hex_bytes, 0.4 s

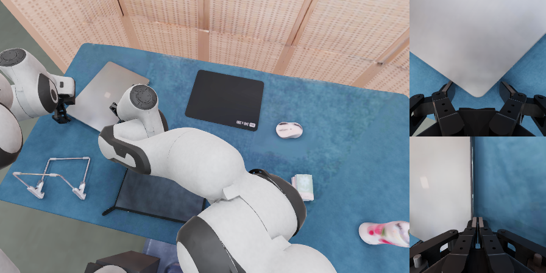R -310 759 393, -47 84 25, 75 53 -40, 1. L -539 771 434, -13 99 7, 16 9 -98, 66. Camera 786, 0 92 39, 100 0 0

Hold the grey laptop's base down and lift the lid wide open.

7EC7C4814800800800FF687483A7E57E381D81F397
